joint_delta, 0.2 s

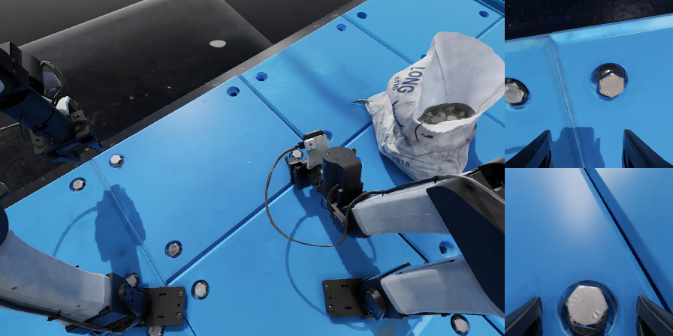R joints 19 98 17 49 0 0, 336 -133 13, 79 27 -54, 32 -95 0, 63. L joints 21 109 86 -68 0 -7, 327 376 87, -1 0 -100, 47 -88 0, 47. Camera 67 13 566, 40 -3 -92, -4 -100 2

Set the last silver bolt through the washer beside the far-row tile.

R497493501494492493501 L500500500500500500501
